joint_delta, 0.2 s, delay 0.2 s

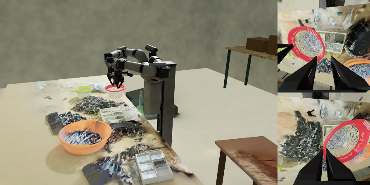R joints -60 73 -43 -137 -1 -38 -82, 341 -73 219, -1 22 -98, 2 98 22, 8. L joints -64 76 -40 -135 7 -42 -83, 342 88 257, 0 -23 -97, -1 97 -23, 39. Torso joints 600. Base. Camera 763 1767 834, -31 -89 -34, -94 33 0

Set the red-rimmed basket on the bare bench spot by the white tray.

R500500500500500500500492 L463491432513456501540501 B500500500
